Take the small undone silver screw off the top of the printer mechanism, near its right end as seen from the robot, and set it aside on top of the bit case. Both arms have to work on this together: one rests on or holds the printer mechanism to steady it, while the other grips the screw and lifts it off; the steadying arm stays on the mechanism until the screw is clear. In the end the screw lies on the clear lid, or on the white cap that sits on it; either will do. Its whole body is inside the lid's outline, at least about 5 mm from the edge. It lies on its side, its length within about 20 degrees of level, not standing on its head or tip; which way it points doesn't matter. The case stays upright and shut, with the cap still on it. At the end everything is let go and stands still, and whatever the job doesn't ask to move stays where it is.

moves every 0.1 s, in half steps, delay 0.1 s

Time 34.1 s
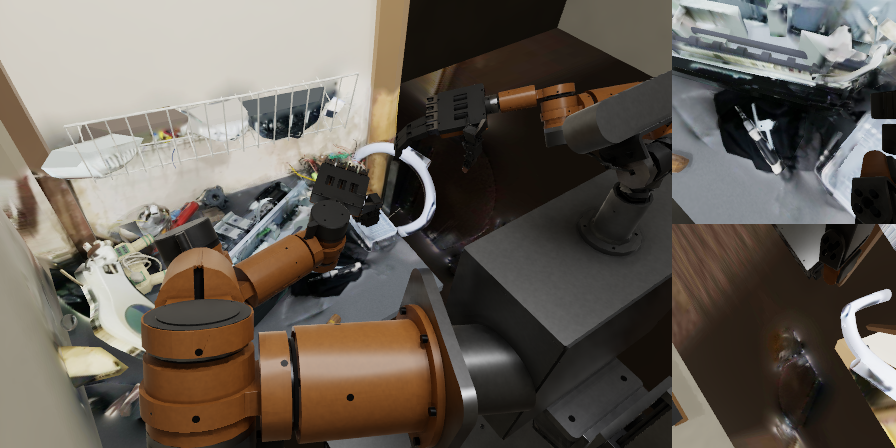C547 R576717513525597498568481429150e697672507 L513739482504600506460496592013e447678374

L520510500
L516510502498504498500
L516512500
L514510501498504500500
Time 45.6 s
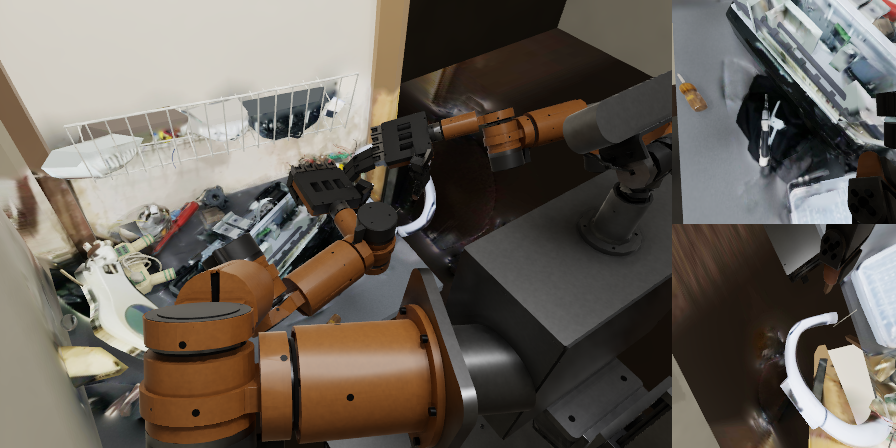C547 R541729498524597502577482439150e663680505 L494732479496599513413490548026e469684371

R491502495 L496504500500496502500
R492502497 L496504500
R494502497498498500500 L498504502500496500500
R494502497 L496504502
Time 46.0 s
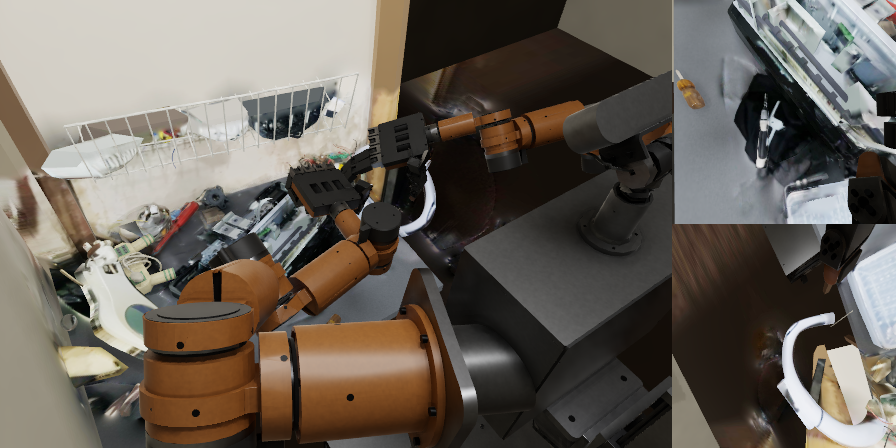C547 R540730497524597502577482439150e662681504 L493733479495599513412490546027e472684371

R496502498 L498504500500496500500
R496502498 L496504500
R496502498
R496502498 L498502502500498500500
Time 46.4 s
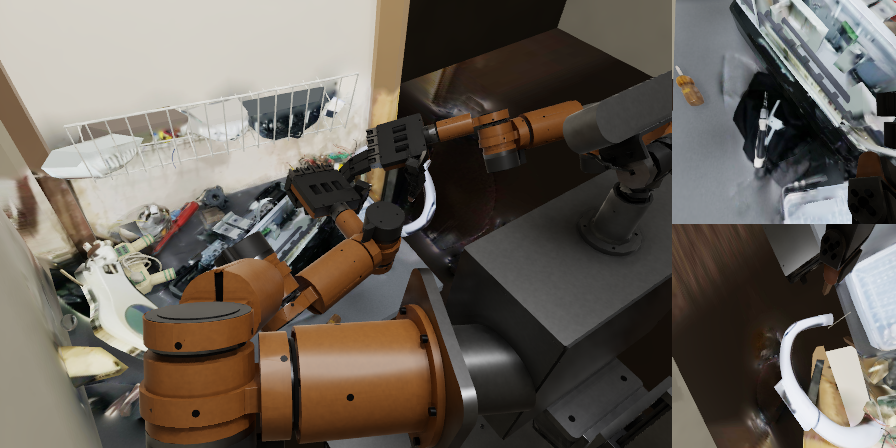C547 R539730497524597501577481439150e661680504 L492734480495599513410490543027e475683371

R496500498 L496504502
R496500496 L498502500500498500500
R496502496 L498502500500496500500
R496502498500498500500 L498502502
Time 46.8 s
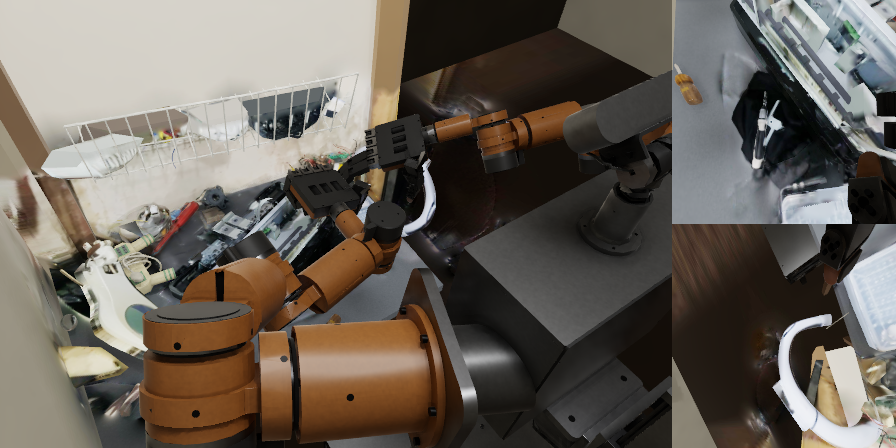C547 R538731496524597501577482440150e660681504 L491735480495599513410490542027e476682371

R496502498 L498502502
R496502498 L498502500500498500500
R496500498 L498502500
R496500498 L498502500500498500500
